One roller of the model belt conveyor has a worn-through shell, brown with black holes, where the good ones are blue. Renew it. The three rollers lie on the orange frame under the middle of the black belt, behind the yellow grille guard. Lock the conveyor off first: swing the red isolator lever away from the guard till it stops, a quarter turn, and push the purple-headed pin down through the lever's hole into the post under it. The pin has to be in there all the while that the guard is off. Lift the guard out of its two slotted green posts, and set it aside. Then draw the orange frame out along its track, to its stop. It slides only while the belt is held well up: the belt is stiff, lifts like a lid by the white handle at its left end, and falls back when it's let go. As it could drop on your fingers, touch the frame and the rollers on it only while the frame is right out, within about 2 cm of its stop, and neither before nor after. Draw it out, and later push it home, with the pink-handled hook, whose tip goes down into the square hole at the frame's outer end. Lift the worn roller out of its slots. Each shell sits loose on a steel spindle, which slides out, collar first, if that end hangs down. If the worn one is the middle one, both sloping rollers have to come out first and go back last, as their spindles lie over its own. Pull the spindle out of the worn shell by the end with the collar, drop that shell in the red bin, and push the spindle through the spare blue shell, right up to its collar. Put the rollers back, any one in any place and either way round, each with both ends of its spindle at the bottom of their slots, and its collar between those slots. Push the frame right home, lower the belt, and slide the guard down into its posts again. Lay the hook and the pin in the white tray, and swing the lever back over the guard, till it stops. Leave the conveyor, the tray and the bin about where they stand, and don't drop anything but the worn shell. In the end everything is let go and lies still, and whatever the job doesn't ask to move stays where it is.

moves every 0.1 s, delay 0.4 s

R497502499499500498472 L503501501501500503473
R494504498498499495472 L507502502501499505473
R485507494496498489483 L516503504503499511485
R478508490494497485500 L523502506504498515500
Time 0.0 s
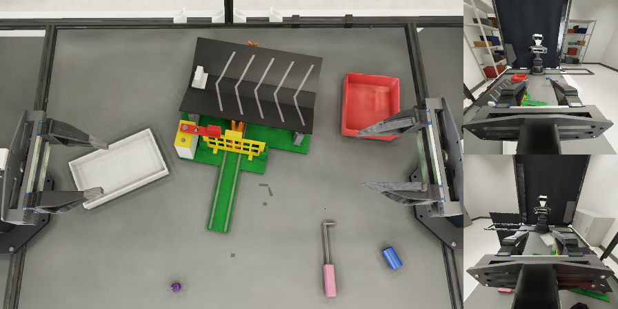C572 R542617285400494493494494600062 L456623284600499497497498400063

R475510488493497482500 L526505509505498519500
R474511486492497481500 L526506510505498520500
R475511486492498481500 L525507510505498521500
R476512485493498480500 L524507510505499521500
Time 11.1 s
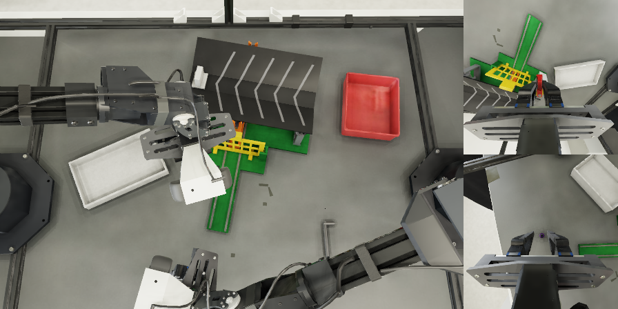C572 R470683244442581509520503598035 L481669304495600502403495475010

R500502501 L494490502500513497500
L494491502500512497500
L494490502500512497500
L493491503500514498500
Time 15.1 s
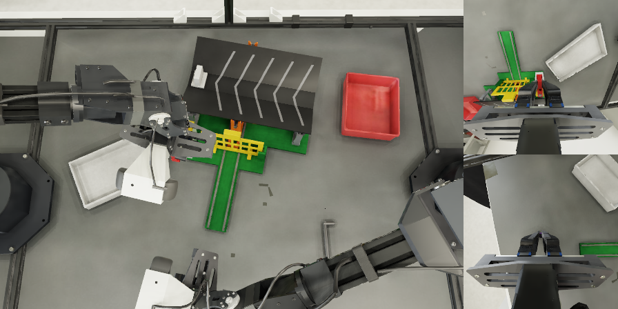C572 R471685244443582509519502598006 L474669304496600503403496523010

R502503501 L502504499
R502503501 L502504499
R501503501 L502504499
R501498501 L502504499
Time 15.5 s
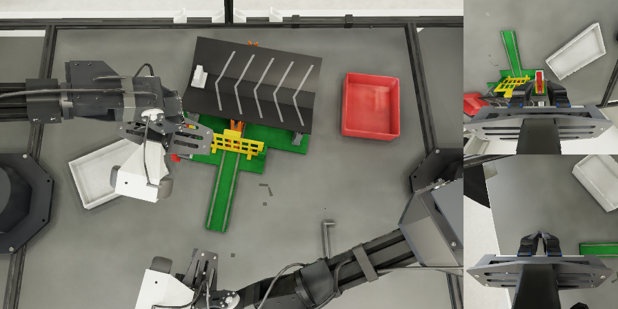C572 R471685244443582509519502598006 L474665305499600503403498523029

R502494501 L502504499
R502481501 L503504498500498501500
R502468502 L504502498500497501500
R515456505 L505487498500496500500
R527447509499501504495 L506473497500496500500
R535453511499501503495 L510474489503496496507
R536463511498501502495 L514483482506496493507
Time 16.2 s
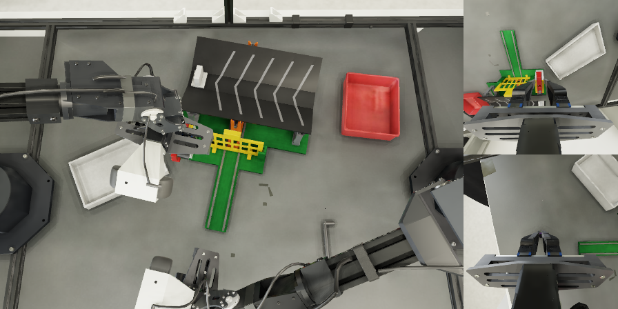C572 R472684245446583510519501598006 L473665305499600504402498522029

R536470510498501501495 L517489476508497491500
R525478506 L513494482506499494500
R525479506497502500495 L512498482507499494500
R529477509496503498495 L513500481508497493500
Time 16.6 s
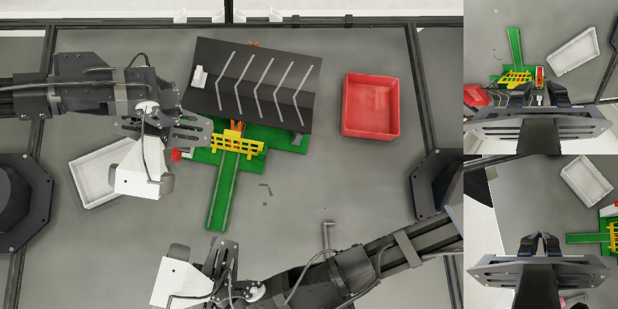C572 R481672249445583510520501598006 L475657304501600506401500516033

R533473513496504497495 L515501476509497492500
R524479510497503498495 L511504481506499495500
R523481512497503498495 L511504482506498494500
R527480515496504497495 L512503482508497493500
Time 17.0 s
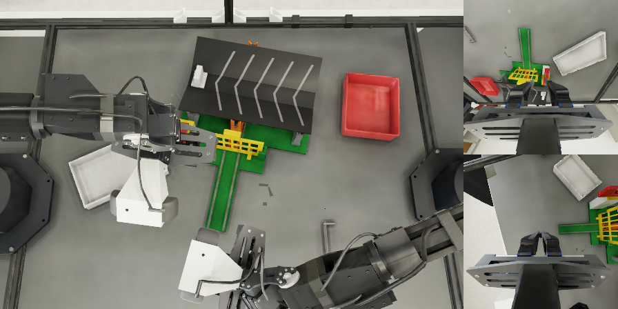C572 R491665252447584509522504597006 L479653298510598516401508513035

R532475518495505496495 L514501476509497492500
R523482514497503498495 L511503480506499495500
R523484513496503497495 L511504482507499495500
R528482514495504496495 L514505482508497493500
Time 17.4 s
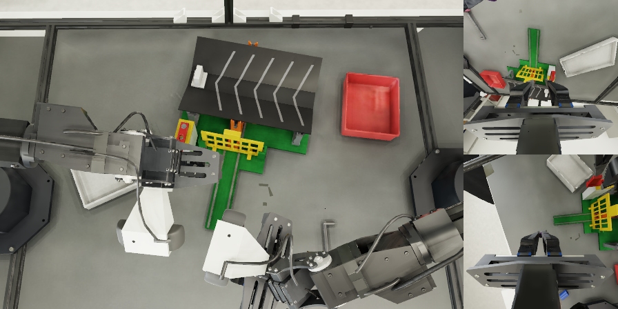C572 R500659255450586507526507596006 L482652293518595526402516510035

R532478517494505495495 L516505476510497492500
R523484513496504497495 L512506480507499495500
R524487512495504496495 L513505480507499495500
R529486513493505494495 L516502480508497493500
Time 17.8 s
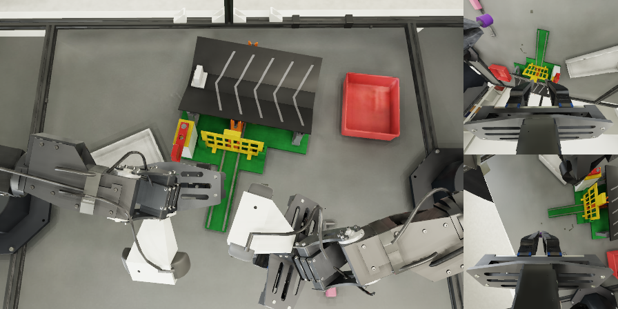C572 R509652260454589505531511595006 L486650287526590535403525507035

R533483517491507493495 L518501475510497492500
R523488512494505495495 L513503479507499495500
R524489511492506495495 L515502478509498493500
R529488511489506493495 L518501476511496490500
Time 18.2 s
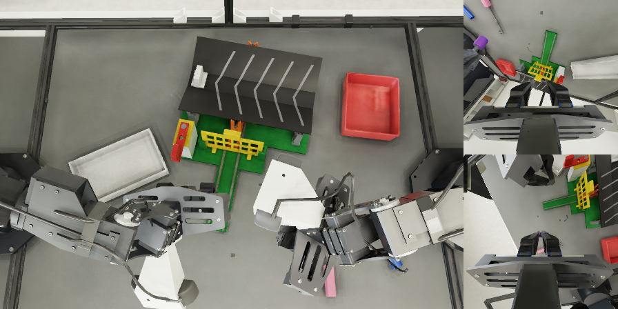C572 R518646264459591500536516592006 L489650281532584545406533506035

R526489512490506494495 L517501475510498491500
R524491511488507493495 L518500469511498490500
R524492508485508492495 L521499468513496488500
R522492507482509493495 L523498463516495486500
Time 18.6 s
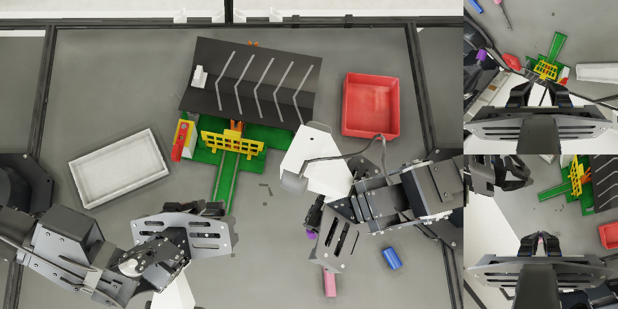C572 R527641269465593493544523587006 L493649275537575555409541506035

R519493505481510493495 L523497460516495486500
R512495502480509494495 L523496461516495485500
R507496500479508495495 L523495462516495484500
R499499497479508497495 L524500477513496487500
